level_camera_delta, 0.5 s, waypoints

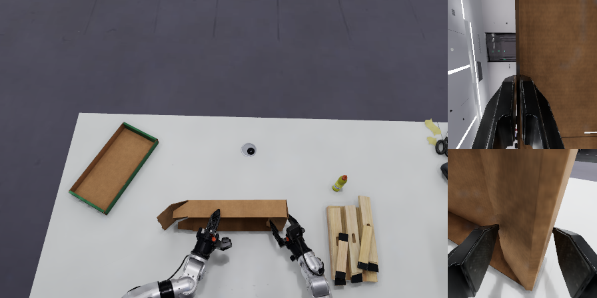R 156 1057 278, -44 24 87, 90 4 44, 51. L -35 990 281, 36 3 93, 1 100 -4, 3. Camera 1137, -2 89 45, 100 2 0

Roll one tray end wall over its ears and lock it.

R509500506511528501476 L499505499497500501497
